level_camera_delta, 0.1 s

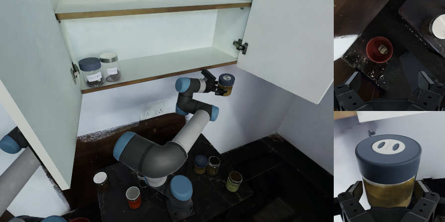R 316 511 897, 85 29 44, 42 13 -90, 77. L -607 779 603, 0 100 -1, 92 0 -38, 85. Camera 1099, 0 61 79, 100 0 0

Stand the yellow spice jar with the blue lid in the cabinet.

R478392429503496484478 L500500500
